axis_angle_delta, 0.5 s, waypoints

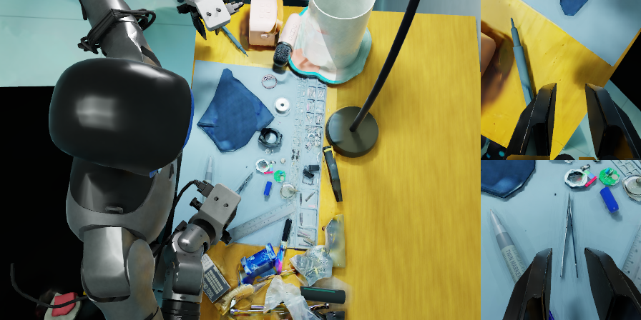R 130 4 43, 35 65 -67, 86 -51 -5, 26. L 68 362 50, 17 -31 -94, -86 -50 1, 23. Camera 165 -155 915, -2 27 -96, 100 6 0

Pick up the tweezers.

right position: 0.5 0.1 -3.2; rotation: -0.30 0.37 -0.88 0.2; gripper: 2.6
left position: 0.0 -0.1 0.0; rotation: -0.52 -0.26 0.81 0.6; gripper: 2.3
